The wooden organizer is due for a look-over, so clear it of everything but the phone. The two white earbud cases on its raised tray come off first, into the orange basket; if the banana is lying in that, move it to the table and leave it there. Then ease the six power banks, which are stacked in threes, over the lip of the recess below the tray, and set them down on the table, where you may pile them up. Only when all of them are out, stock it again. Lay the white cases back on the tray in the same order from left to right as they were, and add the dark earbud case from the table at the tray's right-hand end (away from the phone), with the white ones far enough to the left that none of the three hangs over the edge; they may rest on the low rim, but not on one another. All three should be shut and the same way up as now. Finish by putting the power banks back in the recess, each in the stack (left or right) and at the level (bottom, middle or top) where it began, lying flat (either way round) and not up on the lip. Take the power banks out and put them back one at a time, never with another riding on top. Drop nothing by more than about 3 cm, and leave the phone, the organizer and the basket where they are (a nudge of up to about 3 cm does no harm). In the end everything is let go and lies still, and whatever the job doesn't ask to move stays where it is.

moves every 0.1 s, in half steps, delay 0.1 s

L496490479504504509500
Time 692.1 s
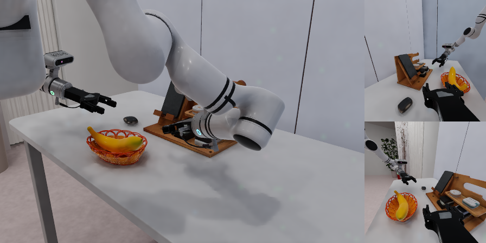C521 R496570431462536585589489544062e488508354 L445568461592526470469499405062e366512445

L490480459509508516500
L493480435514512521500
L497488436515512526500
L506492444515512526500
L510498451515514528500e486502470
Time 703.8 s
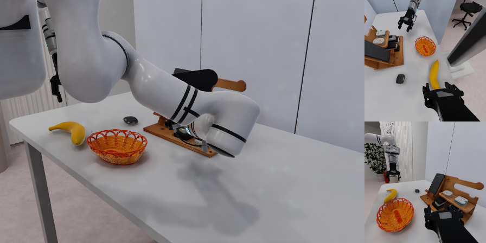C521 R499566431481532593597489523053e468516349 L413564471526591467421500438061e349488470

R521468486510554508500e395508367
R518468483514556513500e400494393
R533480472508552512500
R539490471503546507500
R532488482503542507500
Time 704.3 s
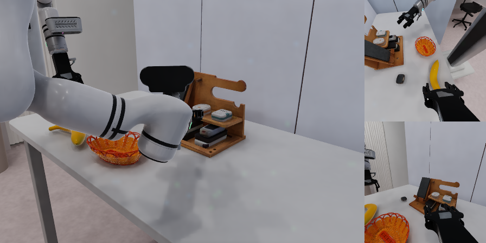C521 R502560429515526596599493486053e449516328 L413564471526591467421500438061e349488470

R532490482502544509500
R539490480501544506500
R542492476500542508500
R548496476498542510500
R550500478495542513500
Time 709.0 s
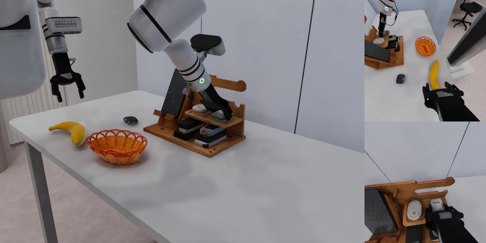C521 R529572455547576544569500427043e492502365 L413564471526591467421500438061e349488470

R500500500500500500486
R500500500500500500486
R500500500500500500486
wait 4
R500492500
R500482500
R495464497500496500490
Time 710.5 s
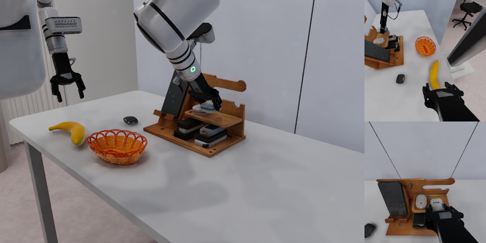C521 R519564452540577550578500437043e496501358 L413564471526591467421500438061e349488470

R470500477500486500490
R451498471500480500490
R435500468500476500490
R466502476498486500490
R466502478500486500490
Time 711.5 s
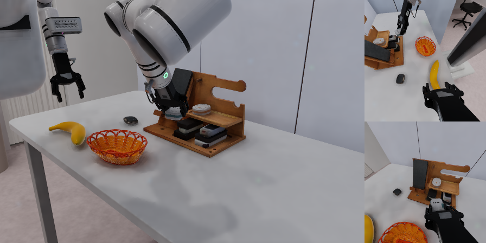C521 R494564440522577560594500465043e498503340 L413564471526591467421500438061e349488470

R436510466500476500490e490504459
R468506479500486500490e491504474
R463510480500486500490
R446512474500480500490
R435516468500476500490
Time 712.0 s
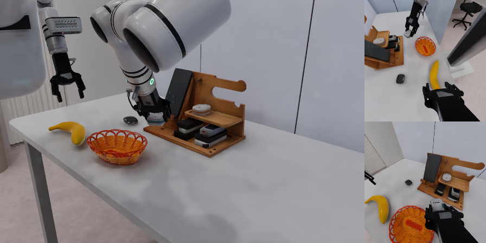C521 R481567433511577563598500482043e496503333 L413564471526591467421500438061e349488470

R467508481500486498490
R465510480500486500490
R448514475500480500490
R437520468500476500490
R467510483502486500490
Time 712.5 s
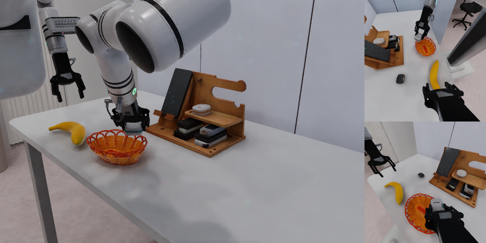C521 R467571427500577564600500500043e496503328 L413564471526591467421500438061e349488470

R482522490500494500490
R486536491500494498490
R477538491500492500490
R484524497
R490520498
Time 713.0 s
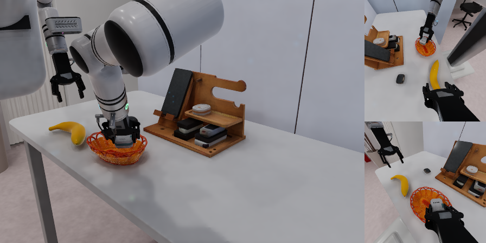C521 R462578424496577563600500507043e494503325 L413564471526591467421500438061e349488470

R494520501
R496518501
R494512501
R494512501
R496512501
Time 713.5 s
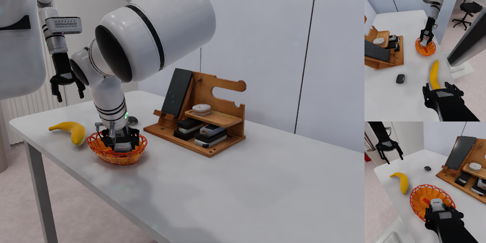C521 R462582423496577564600500507043e492505325 L413564471526591467421500438061e349488470

R496506501
R494506501
R496510501
R496506501500498502514
R496500501502498502508
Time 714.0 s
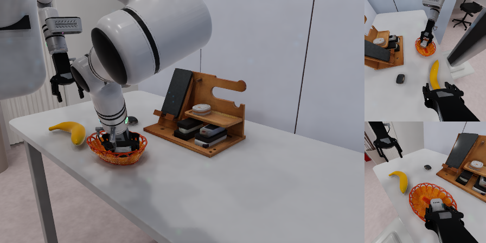C521 R462585423496577563600500507044e491505325 L413564471526591467421500438061e349488470

R496498499502498500505e491504492
R501502496e490504492
hold
hold
hold
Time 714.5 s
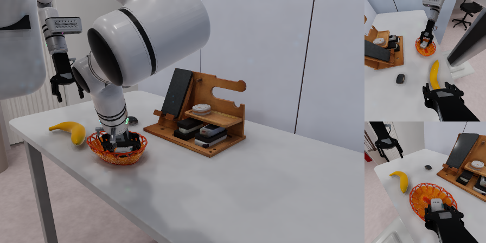C521 R462585423495577564600500508051e490505324 L413564471526591467421500438061e349488470

hold
hold
hold
hold
hold
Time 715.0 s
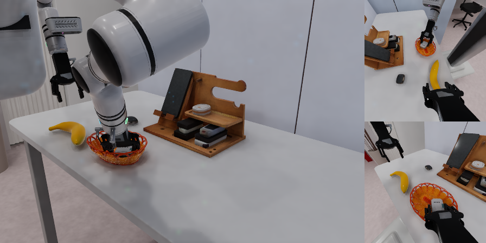C521 R461585423495577564600500508051e490505323 L413564471526591467421500438061e349488470

hold
R501478484
R503458466
R526448475498510498500
R547448492497520497500
R550454523498524500500
R547470537498524500500
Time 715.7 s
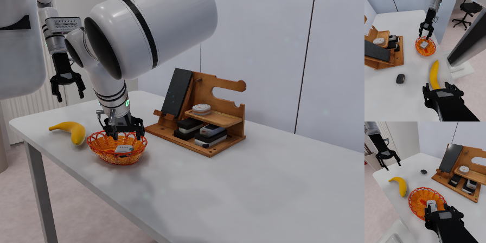C521 R467573421501577564600500499051e491503320 L413564471526591467421500438061e349488470

R543470548500524500500
R539470549502524500500
R540472552502524500500
R541476550500522500500
R541478550500522500500
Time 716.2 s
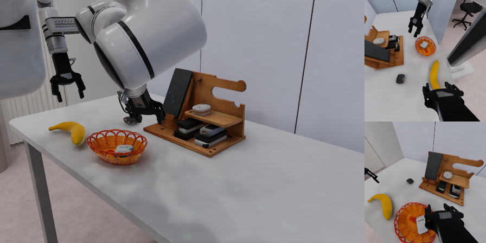C521 R480566432516577562597500476051e489508332 L413564471526591467421500438061e349488470

R540480552500524500500
R539482549500524500500
R538482551502522500500
R542484552502524500500
R541486550500522500500
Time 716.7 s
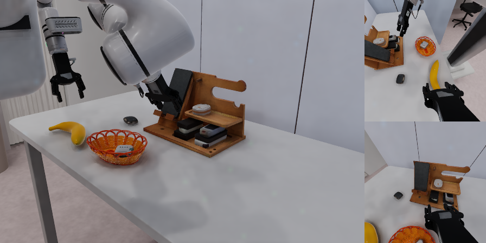C521 R494562446531577556587500452051e487510349 L413564471526591467421500438061e349488470

R535488548500520500500e510480570
R532490544500518498500e515474565
R532488540501514496500
R526490530500514498500
R514492521500508500500
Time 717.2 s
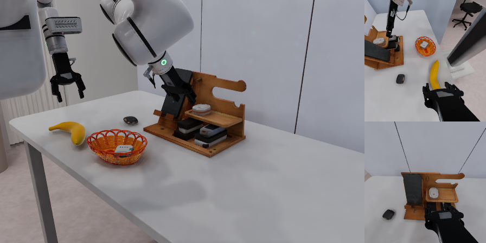C521 R503560455540577550578500437051e487506363 L413564471526591467421500438061e349488470

R510494519500506500500e518476528
R513496515500506500500e523472527
R519490514501504496500
R516494512500506498500
R512496511
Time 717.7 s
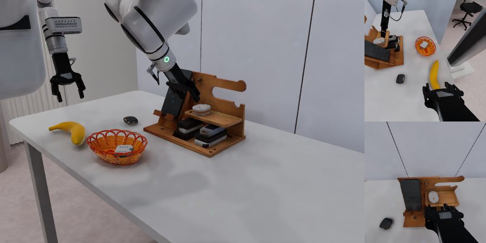C521 R506559458542577548575500434051e489502368 L413564471526591467421500438061e349488470

R506496511500504498500e514478519
R506496511e516476520
R514490511500502498500
R511494504
R505496503
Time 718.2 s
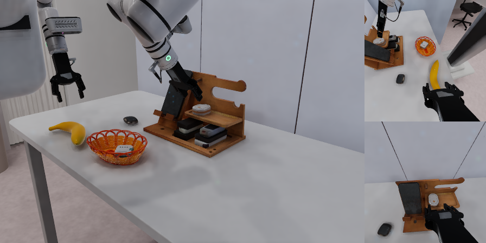C521 R508559460544577546572500431051e491499372 L413564471526591467421500438061e349488470

R503498503
R504498501
R502498500
hold
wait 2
R511520515500504498511
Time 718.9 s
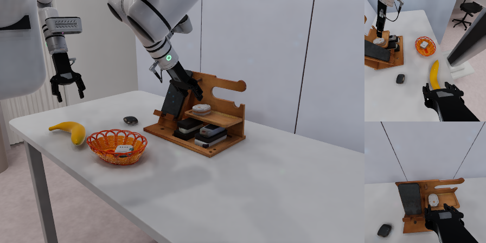C521 R508559461544577546572500431051e490499372 L413564471526591467421500438061e349488470

R517538524500506498511
R504532521500502500507
R502524519
R508524518e505484515
R509522516e507482516
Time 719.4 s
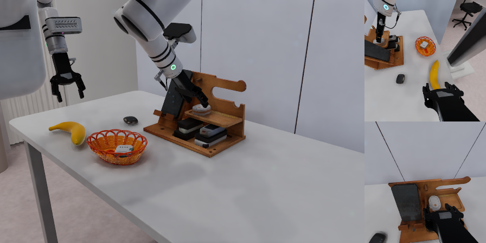C521 R511566465546576545570499429061e488499375 L413564471526591467421500438061e349488470

R508510512
R507510508
R505512507
R500512508
R498512508e504486511
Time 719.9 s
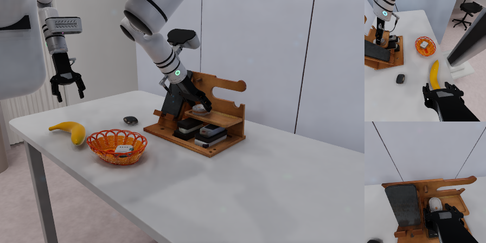C521 R514569467547576545570499429061e488496378 L413564471526591467421500438061e349488470

R498512508e506484511
R505502507
R505502505
R503506503
R500506502500500502472
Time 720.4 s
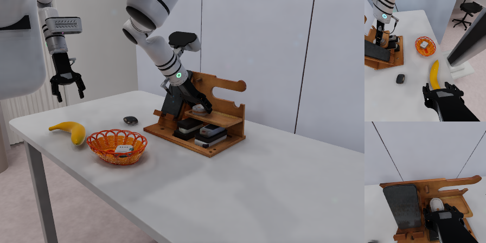C521 R515571468546576545570500429061e488494380 L413564471526591467421500438061e349488470

R496504501500498502472
R497504497500500502482
R497504497500500500487
R498504498500500500487
R498504498498500500487
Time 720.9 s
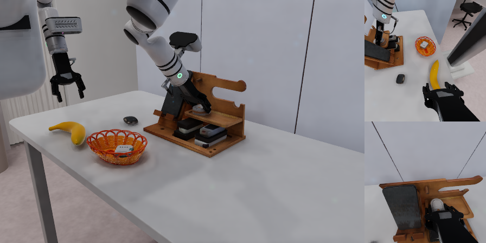C521 R515571469546576546571500429047e488494380 L413564471526591467421500438061e349488470

R496504499
R497504497
R497504497
R497504497
R497504497
R497504497
R498504498
R498504498
R497494497
R497486497
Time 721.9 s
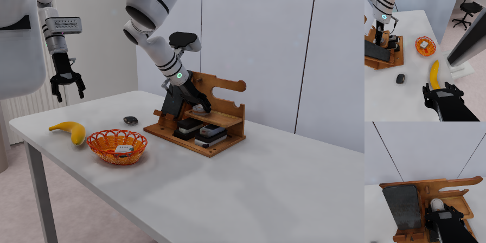C521 R515571469546577545571499429047e489494379 L413564471526591467421500438061e349488470

R495466497502496500490
R491450494502494500490
R478462479500484498490
R460480467500476498490
R460492465500478498490
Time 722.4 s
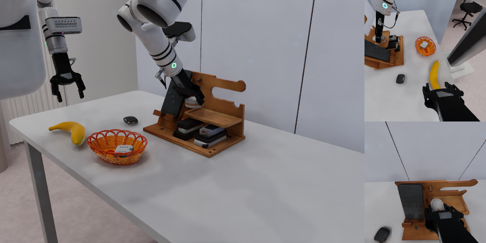C521 R506564465539577550579500439047e494494374 L413564471526591467421500438061e349488470

R464490468500478498490
R456490466502474498490
R460492467502476498490
R462494467501476496490
R454492468503472497490
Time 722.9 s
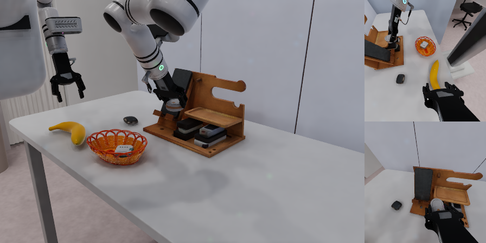C521 R494564457528577557590500456047e500495364 L413564471526591467421500438061e349488470

R459492473502476498490
R463494474502476498490
R451496471502470498490
R462498476500478498490
R464500478500476498490
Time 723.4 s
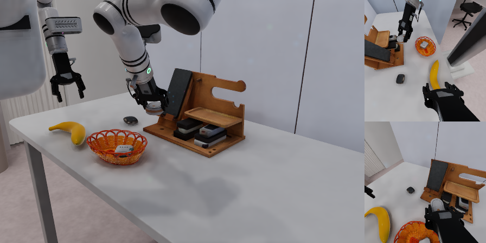C521 R480564448513577563598501479047e504494355 L413564471526591467421500438061e349488470

R451502473502468498490
R465502480502478498490e508498473
R469504483502478498490e507496477
R450508477502468500490
R441514471502462500490
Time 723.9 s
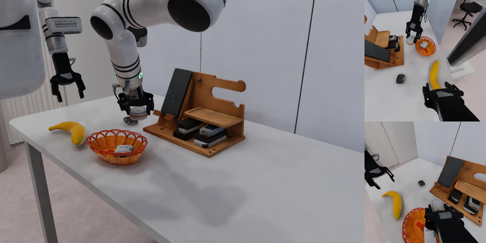C521 R468566442498577564600500503047e506493350 L413564471526591467421500438061e349488470

R448516477502462498490
R449520479502462498490
R451520481502464498490
R464530486502474498490e496506499
R479534493502482498490e487520493
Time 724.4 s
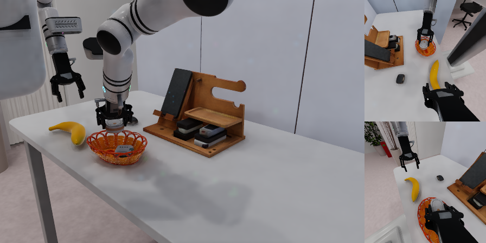C521 R453573435476576560593499538047e509489350 L413564471526591467421500438061e349488470

R481534494500490502490
R484522497502494502490
R491518502
R497518503
R498516502
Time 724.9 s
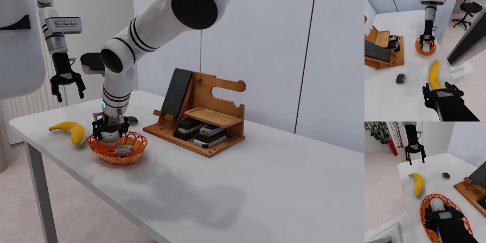C521 R451580434473576559591500542047e506493349 L413564471526591467421500438061e349488470

R496512501
R498510502
R500510502e488516489
R500506502e488516487
R496506501
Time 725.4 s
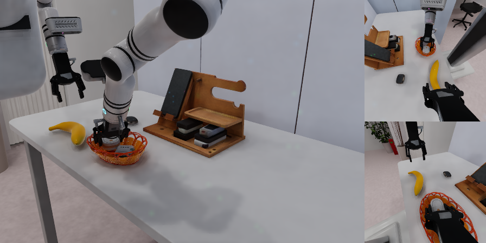C521 R450583434473576559590499543047e505495348 L413564471526591467421500438061e349488470

R500508502
R499504504500498500514
R499500504500498500509
R499496506502498498506e497504495
R502498502e496506491
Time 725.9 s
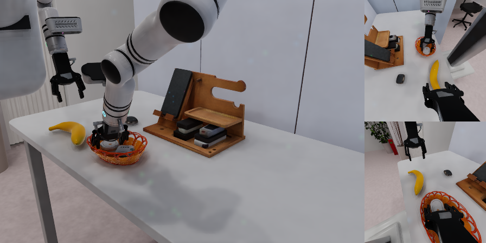C521 R450585434473576558590500543056e504497348 L413564471526591467421500438061e349488470

hold
hold
R502498502
hold
hold
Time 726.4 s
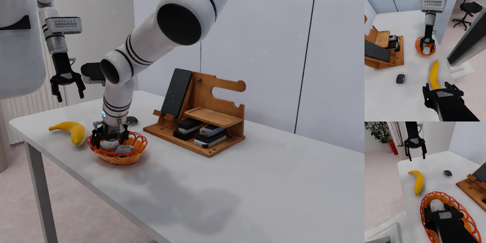C521 R450584434473576559590500543056e504497346 L413564471526591467421500438061e349488470

hold
R510476484
R518454465
R544452468498514500500
R564458479498526500500
